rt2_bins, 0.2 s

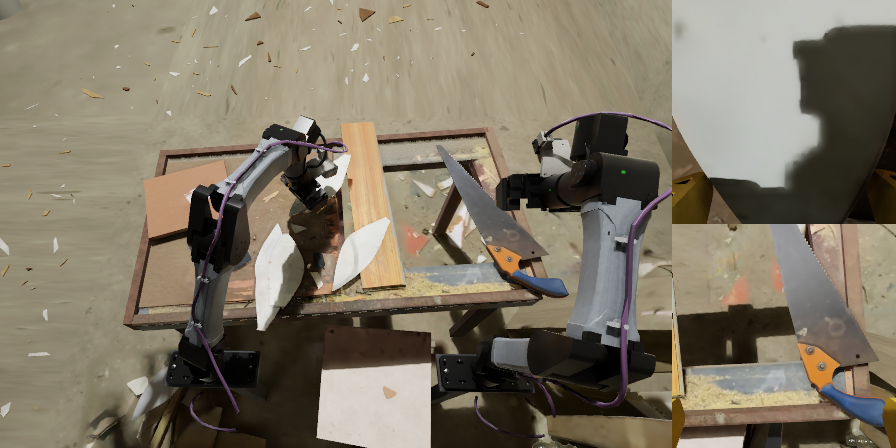R 280 -349 302, 47 2 -88, 3 -100 -1, 93. L 422 107 81, 7 -15 -99, -75 -66 5, 72. Camera -133 11 922, 49 2 -87, 2 -100 -1

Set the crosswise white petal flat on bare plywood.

0 128 128 128 128 128 128 0 148 144 111 134 130 153 168
